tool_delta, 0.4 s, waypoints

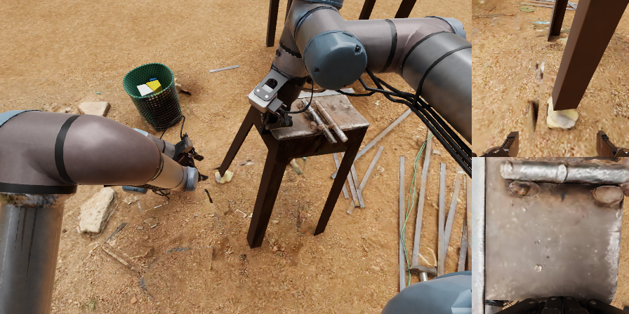R 70 505 444, -22 97 -8, 33 0 -94, 1. L -121 898 589, 63 76 15, 24 0 -97, 87. Camera 961, 0 81 58, 100 0 0

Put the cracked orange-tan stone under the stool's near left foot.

R500500500500501500499 L495491469500500500501
